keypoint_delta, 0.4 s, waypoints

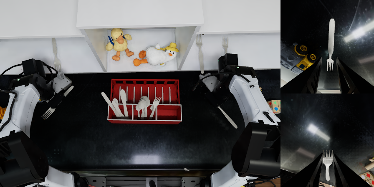R 292 795 190, 5 100 -8, 81 0 59, 22. L -372 793 204, -12 99 9, 77 15 -62, 35. Camera 848, -2 96 27, 100 2 0

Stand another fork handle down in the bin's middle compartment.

R375407452542499588530474581 L500500500503501497497499503
